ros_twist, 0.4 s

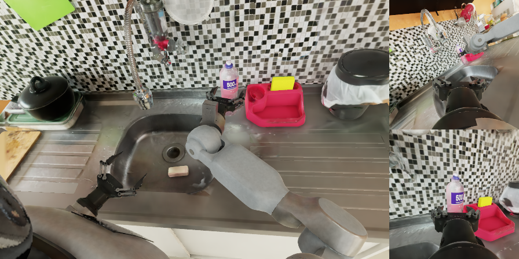R 679 16 116, 98 4 -18, 4 -100 -2, 91. L 302 208 93, 97 -20 -12, -24 -86 -45, 102. Camera 60 -189 704, 53 34 -78, 39 -91 -13

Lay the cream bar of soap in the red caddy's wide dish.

right_twist: {linear: {x: -0.027, y: -0.003, z: 0.007}, angular: {x: 0.00, y: 0.02, z: 0.00}}
right_gripper: {position: 0.094}
left_twist: {linear: {x: 0.000, y: 0.000, z: 0.000}, angular: {x: 0.00, y: 0.00, z: 0.00}}
left_gripper: {position: 0.102}
